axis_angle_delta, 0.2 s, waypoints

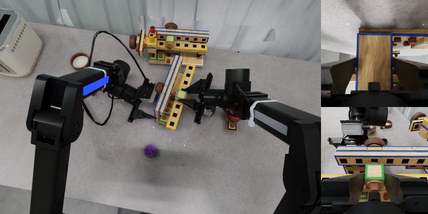R 427 -51 134, 22 84 -50, 97 -25 0, 31. L 399 33 67, -21 -84 -50, 97 -24 -1, 63. Camera 134 1 757, 37 3 -93, 8 -100 0

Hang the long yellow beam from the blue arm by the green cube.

right position: 0.2 0.6 0.0; rotation: -0.60 -0.78 -0.17 0.5; gripper: 0.0
left position: -0.2 0.2 -0.8; rotation: 0.98 0.02 -0.17 2.6; gripper: 2.3
